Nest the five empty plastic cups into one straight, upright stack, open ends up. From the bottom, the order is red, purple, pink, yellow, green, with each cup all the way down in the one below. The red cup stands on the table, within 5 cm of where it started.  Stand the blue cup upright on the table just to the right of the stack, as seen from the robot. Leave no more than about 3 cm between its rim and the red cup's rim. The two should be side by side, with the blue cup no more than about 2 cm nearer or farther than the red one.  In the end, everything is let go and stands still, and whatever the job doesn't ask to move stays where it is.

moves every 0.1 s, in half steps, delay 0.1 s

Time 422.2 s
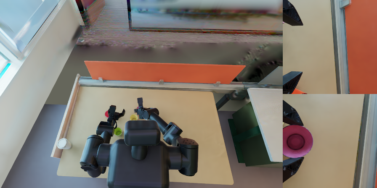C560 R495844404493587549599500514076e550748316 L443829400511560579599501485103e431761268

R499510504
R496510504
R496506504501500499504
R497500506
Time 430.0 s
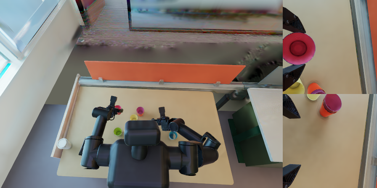C560 R539829376492586550599500515103e604740294 L443826395511587548597500477076e419758290

L573482514501514499490
L573482512503514500490e507496528
L573482512503512500490e507494531
L569486510500512500490
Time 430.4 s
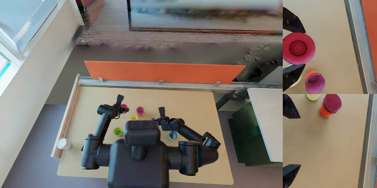C560 R539829376492586550599500515103e604740294 L458823397516587547595500468076e422758295

L567486512500514500490
L573484512500514500490
L574486510500514500490
L576488511501514499490
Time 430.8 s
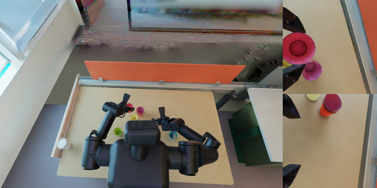C560 R539829376492586550599500515103e604740294 L471821398520587545592500460076e425757301

L574490510501512499490e515488537
L574494510500512500490e514486542
L569496513501514501490
L563510514501512501490
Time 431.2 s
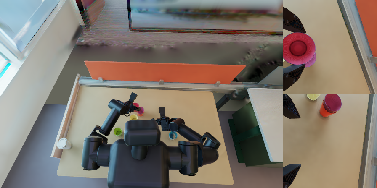C560 R539829376492586550599500515103e604740294 L485820400524587543588500452076e429755307

L563522511500510500490
L537546504
L517556502
L500544497e492496506
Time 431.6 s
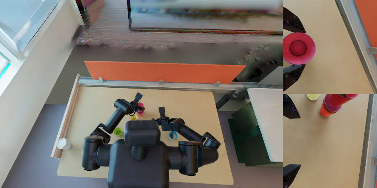C560 R539829376492586550599500515103e604740294 L495826402526586543585500448076e433754312

L501538496e490494508
L496534504
L494538500
L497530500
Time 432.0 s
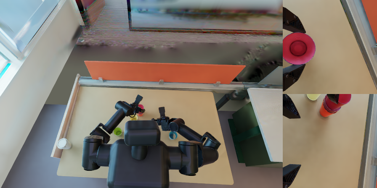C560 R539829376492586550599500515103e604740294 L495835401526587542585500448076e433753312

L500516500
L504512501
L504512501
L504516498e493494510
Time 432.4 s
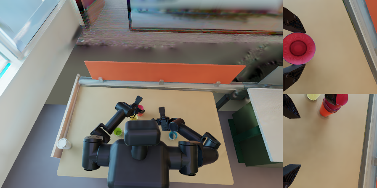C560 R539829376492586550599500515103e604740294 L494838401526587542585500448076e433753313

L503514500e493494510
L495516503
L496512504
L500508500501500501504
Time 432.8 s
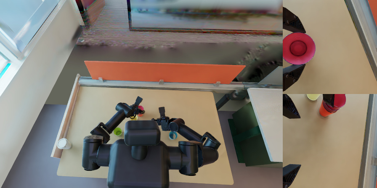C560 R539829376492586550599500515103e604740294 L494841401526587542585500448076e433752314

L504502501
L504502501500500500528e493494507
L503502500500500500528e491492510
L495500503501502501523
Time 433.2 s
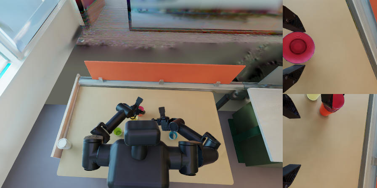C560 R539829376492586550599500515103e604740294 L495841401526587542585500448086e433752314

L495500503500500500510
hold
hold
hold
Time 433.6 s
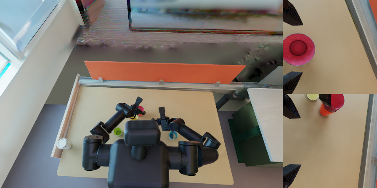C560 R539829376492586550599500515103e604740294 L495841401526587542585500448104e432752315

hold
hold
hold
hold
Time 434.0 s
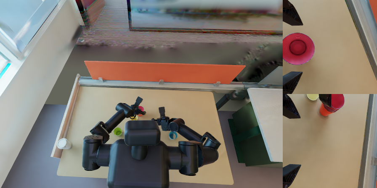C560 R539829376492586550599500515103e604740294 L495841401526587542585500448104e431752315

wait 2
L491486489
L482472478
L470480465
L464496454
L457512446
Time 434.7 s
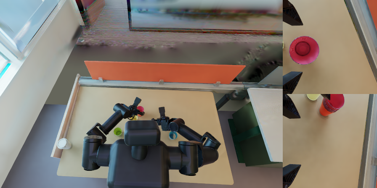C560 R539829376492586550599500515103e604740294 L491837397526586543585500448104e426752311

L460516446
L476512467
L479512470
L480508471
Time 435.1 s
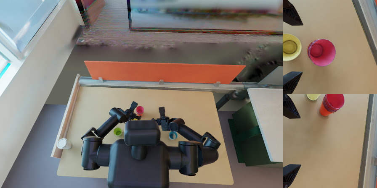C560 R539829376492586550599500515103e604740294 L484840389526587542585500448104e418753304

L476514467
L486510480
L489506485
L491504486
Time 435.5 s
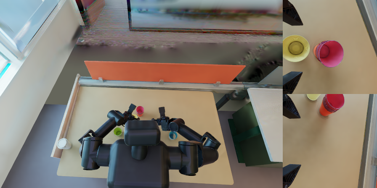C560 R539829376492586550599500515103e604740294 L480842384526587542585500448104e415754300

L491506484
L492504485
L492502488
L492504488
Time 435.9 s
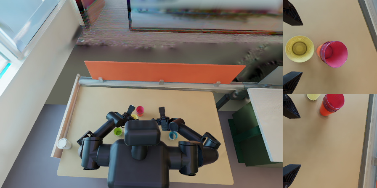C560 R539829376492586550599500515103e604740294 L478843382526587542585500448104e413753298

L494504486
L495502490
L498500496
hold
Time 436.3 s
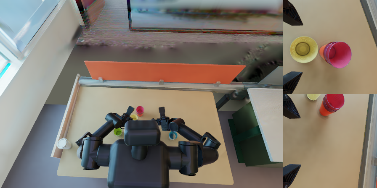C560 R539829376492586550599500515103e604740294 L477844380526587542585500448104e411753296

hold
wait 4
L508522510501500499489
L515544519501500499489
L515548513499502501488
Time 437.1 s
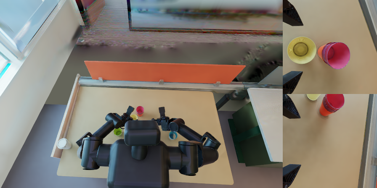C560 R539829376492586550599500515103e604740294 L477846382527586543585500448100e412754297

L516534512499502501493
L509516511500500500471
L507506504500500500473
L504500501500500500479
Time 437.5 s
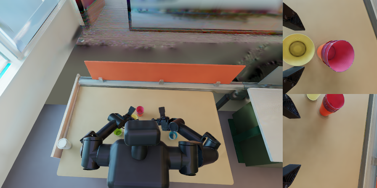C560 R539829376492586550599500515103e604740294 L479852384526586543585500448076e417755299

L503500500500500500489
L503490500500500500489
L501482499500500500489
L501456501
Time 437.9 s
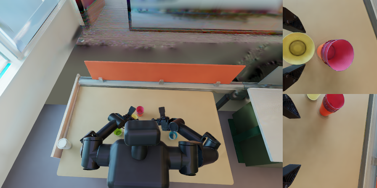C560 R539829376492586550599500515103e604740294 L480851383527586543585500447076e416754299

L497442500
L499424504
L497420503
L499448504
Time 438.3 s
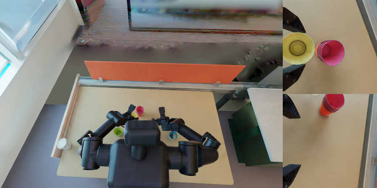C560 R539829376492586550599500515103e604740294 L480839383526587542585500447076e413753299

L499482504
hold
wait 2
L501464501
L504428504
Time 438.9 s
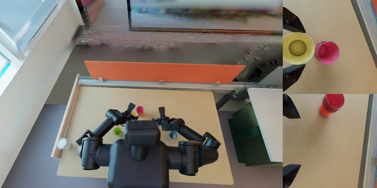C560 R539829376492586550599500515103e604740294 L480834383526587542585500447076e412753299

L517400526
L525398538
L540418552
L547442558
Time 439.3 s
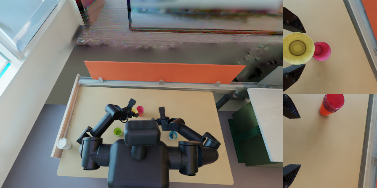C560 R539829376492586550599500515103e604740294 L482818386526587542585500447076e414752303

L547470558
L549484560
L545510551
L541528545e524482543
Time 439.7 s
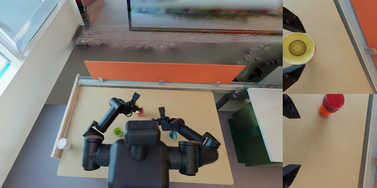C560 R539829376492586550599500515103e604740294 L491813397526586543585500448076e423751312

L522552523e510488525
L508560510
L499544499
L500536497
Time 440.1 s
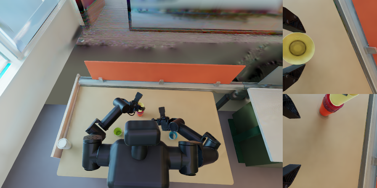C560 R539829376492586550599500515103e604740294 L495822401527586543585500448076e426749317

L501536501
L500540497
L503532497
L503518497
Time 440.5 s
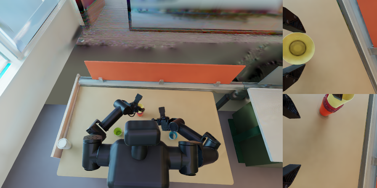C560 R539829376492586550599500515103e604740294 L494829402526586543585500448076e426750316

L503516497
L504516498
L503518497
L504516498
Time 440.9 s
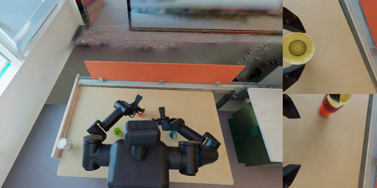C560 R539829376492586550599500515103e604740294 L494832402526586543585500448076e427750316

L504516498
L504514498
L504508498500500500504
L504504498
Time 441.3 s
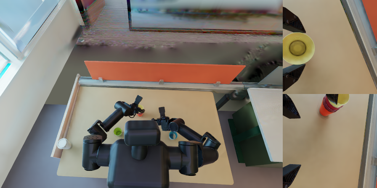C560 R539829376492586550599500515103e604740294 L494835402526586543585500448076e428750316

L504504498500500500528e495494506
L501504499500500500528e493494507
L495502503501500501523
L495500503501500501510
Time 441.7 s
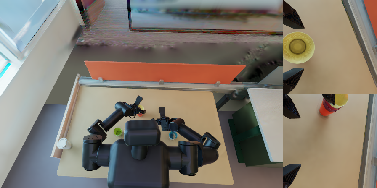C560 R539829376492586550599500515103e604740294 L495835401527586543585499448098e427750317

hold
hold
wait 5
L488482489
L476466476
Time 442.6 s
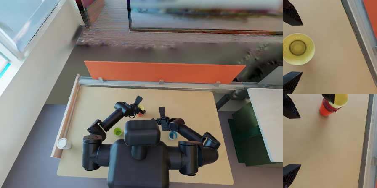C560 R539829376492586550599500515103e604740294 L495835401526586543585500448104e426750316

L460474461500496500500
L451492450500492500500
L447510442499490499500
L447516439497490500500
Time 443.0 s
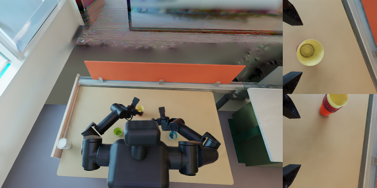C560 R539829376492586550599500515103e604740294 L487830394525586545587500451104e418751309

L447518439497490500500
L450518442499490499500
L447520442499490501500
L449522440499490501500
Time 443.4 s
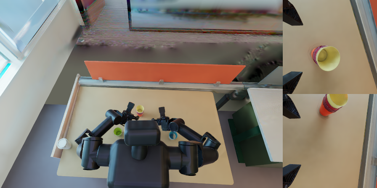C560 R539829376492586550599500515103e604740294 L477833384522586546590500457104e409751298

L450520442499490499500
L449520440497490500500
L446520441497490500500
L449520440497492500500
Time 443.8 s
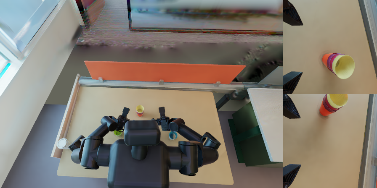C560 R539829376492586550599500515103e604740294 L467836374519586548593500464104e402750287

L447522439499492501500e473486438
L449520440499490501500e477486439
L451520437497490500500
L448520438497490500500
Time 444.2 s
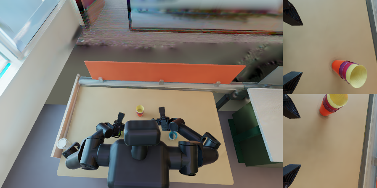C560 R539829376492586550599500515103e604740294 L458839364515586549595500470104e396747277

L452518443497490500500
L459516450497492500500
L468512461
L482508476
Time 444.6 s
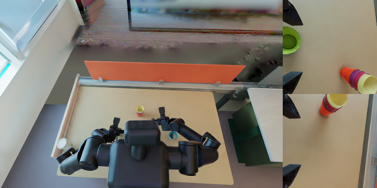C560 R539829376492586550599500515103e604740294 L449842354513586549597500476104e392743269

L485506481499498501500
L485504484500496500500
L483504482
L486504482
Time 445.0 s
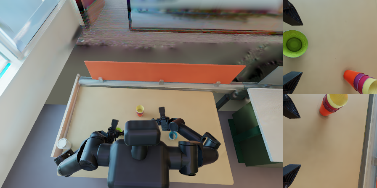C560 R539829376492586550599500515103e604740294 L446843351511586549597500478104e390741266

L489504488500498500500
L489504488
L489504488
L488504486500498500500
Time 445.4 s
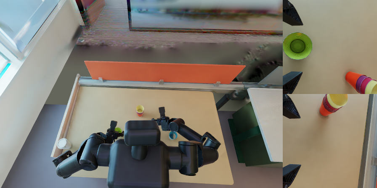C560 R539829376492586550599500515103e604740294 L444843348511586549598500479104e389739265

L493502493
L496502496
hold
hold
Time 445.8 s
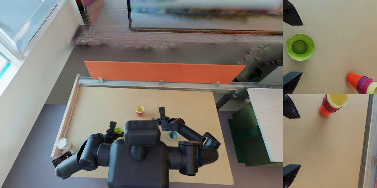C560 R539829376492586550599500515103e604740294 L443844347511586549598499480104e389739264

L497522503500500500492
L495544506500500500492
L500546508500500500487
L505536515500500500491
L506518514500498500469
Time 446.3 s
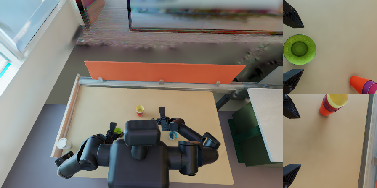C560 R539829376492586550599500515103e604740294 L442851348510586549598500479094e392742265

L505506507500498500472
L503500500500500500479
L501500499500500500489
L503490497500500500489
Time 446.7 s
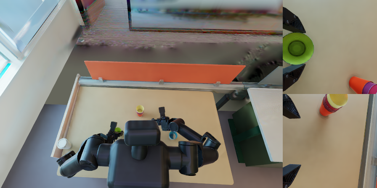C560 R539829376492586550599500515103e604740294 L442852350510586550598500480076e393743265

L501480499500500500489
L500458500
L499440501
L499424501
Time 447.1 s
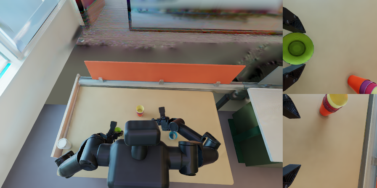C560 R539829376492586550599500515103e604740294 L443847349510587549598500481076e391741265

L499418501
L499448501
L499482501
L498500496
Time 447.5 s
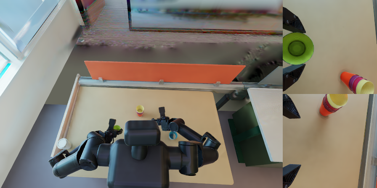C560 R539829376492586550599500515103e604740294 L443835350510586550598500480076e386736265

hold
hold
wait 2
L512470514500504500490
L525444526500510500490
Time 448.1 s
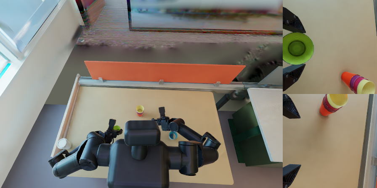C560 R539829376492586550599500515103e604740294 L443834349510587549598500480076e386736265

L538438548503510500490
L540450554503510500490
L550460558504508498490
L554464559504508498490
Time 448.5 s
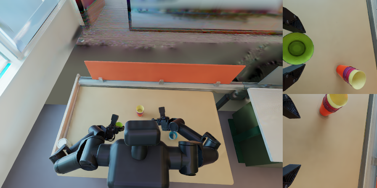C560 R539829376492586550599500515103e604740294 L449825356513587547596501473076e386737272

L558468558503510497490
L553470561501508499490
L553474561501508499490
L557474562503508497490
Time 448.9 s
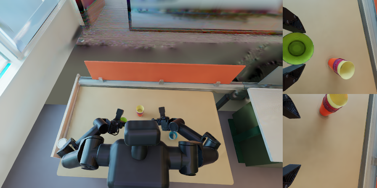C560 R539829376492586550599500515103e604740294 L459820365516587547594500467076e392743281

L556474561503508497490
L557474559501508499490
L556474558503510500490
L557474559503510500490
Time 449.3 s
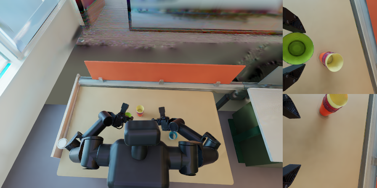C560 R539829376492586550599500515103e604740294 L469816376519587546592500461076e400748292

L556476558501508499490
L557474559501508499490
L558476558501510499490
L560478556501510499490
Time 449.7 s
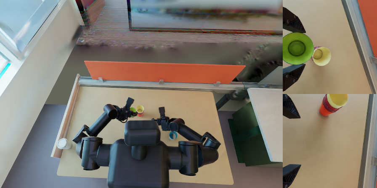C560 R539829376492586550599500515103e604740294 L479812386522587545590500455076e409749304

L557482556501510499490
L558484558501510499490
L554496557501508499490
L554508554501508499490
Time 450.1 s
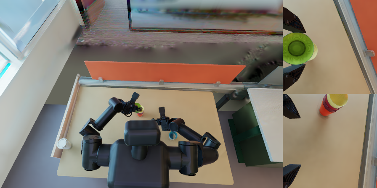C560 R539829376492586550599500515103e604740294 L490810396525586543586500450076e417747315

L534536531
L518552513
L504544498
L504540496
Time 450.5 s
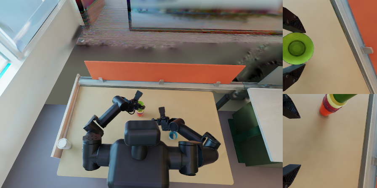C560 R539829376492586550599500515103e604740294 L495816402527586543585500448076e422746320

L504538498
L503542494
L503536494
L504520496
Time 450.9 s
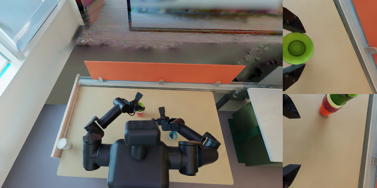C560 R539829376492586550599500515103e604740294 L495823402527586543585500448076e423746320

L503518497
L504516498
L503520497
L504518498
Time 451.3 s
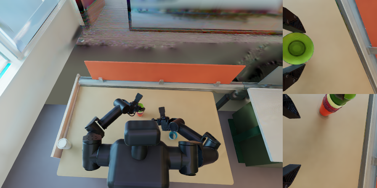C560 R539829376492586550599500515103e604740294 L495827402527586543585500448076e424747319

L503518497
L504516496
L504512496499500501504
L504508496
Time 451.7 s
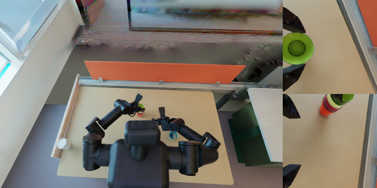C560 R539829376492586550599500515103e604740294 L495830402527586543585500448076e424747319

L504504498500500500528
L501504499500500500528
L501504499500500500523
L501504499500500500510
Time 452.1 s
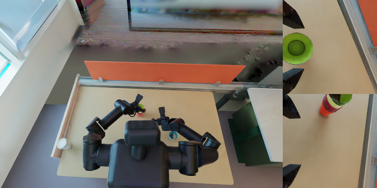C560 R539829376492586550599500515103e604740294 L495830402527586543585500448098e425747319

hold
hold
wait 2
R517508478 L488484492
R536516457500504500500 L478468486
